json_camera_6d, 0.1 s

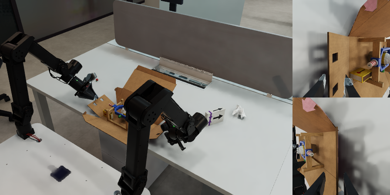R 77 142 1141, -40 4 92, 48 86 18, 25. L -263 1 1357, 75 61 27, 55 -34 -76, 26. Camera 833, 0 -82 -57
{"right": {"position": [0.077, 0.142, 1.141], "rotation": [0.781, -0.509, 0.362, 0.479, 0.860, 0.177], "gripper": 0.025}, "left": {"position": [-0.263, 0.001, 1.357], "rotation": [0.370, -0.720, 0.587, 0.551, -0.339, -0.762], "gripper": 0.026}}

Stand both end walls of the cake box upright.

{"right": {"position": [0.075, 0.145, 1.156], "rotation": [0.783, -0.511, 0.355, 0.486, 0.858, 0.163], "gripper": 0.025}, "left": {"position": [-0.253, 0.011, 1.363], "rotation": [0.370, -0.710, 0.600, 0.556, -0.348, -0.755], "gripper": 0.026}}
